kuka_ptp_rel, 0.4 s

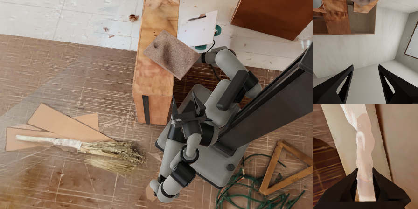R joints -9 36 -34 -82 -34 -5 -53, 408 -138 90, 6 41 -91, 97 20 15, 33. L joints -1 79 114 -118 28 -71 -54, 127 157 911, 71 -70 -1, 70 71 -1, 64. Camera 42 448 1743, 17 -25 -95, -83 -55 0

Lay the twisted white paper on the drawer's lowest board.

R: PTP_REL {A1 -0.02, A2 -4.93, A3 0.77, A4 6.91, A5 -3.96, A6 -1.78, A7 1.83}
R: GRIP(0.0)
L: PTP_REL {A1 -0.30, A2 -2.47, A3 0.64, A4 0.16, A5 -0.22, A6 -1.17, A7 0.98}
L: GRIP(64.7)
